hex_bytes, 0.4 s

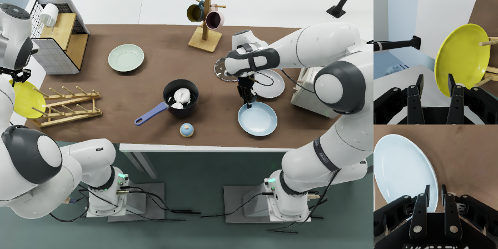R 286 909 551, 21 86 -47, -34 51 79, 23. L -702 659 508, -63 77 -14, 74 64 18, 44. Camera 930, -1 90 44, 100 1 0

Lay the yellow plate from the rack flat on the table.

8317FD6B87F28017EABC78107F98CF80680781480B
